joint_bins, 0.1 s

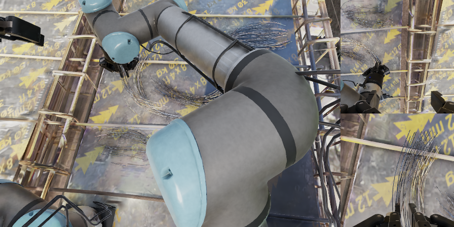R joints 127 -47 67 -110 -90 204, 525 261 91, 0 0 -100, 23 -97 0, 17. L joints 72 -127 113 -102 -81 -15, 370 366 423, 46 2 -89, 1 100 3, 87. Camera 79 1 767, 41 10 -91, 13 -99 -6

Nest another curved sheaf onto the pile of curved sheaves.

127 127 129 128 128 125 0 128 128 128 128 128 128 254
